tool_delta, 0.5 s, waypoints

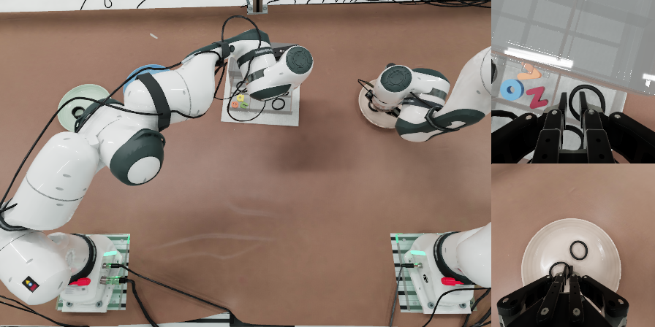R 450 1027 555, 27 92 29, 73 0 -68, 9. L 85 983 614, -7 93 37, 98 0 18, 17. Camera 1046, -3 95 32, 100 3 0

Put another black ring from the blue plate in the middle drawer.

R496481459500500499492 L509461442500502500511
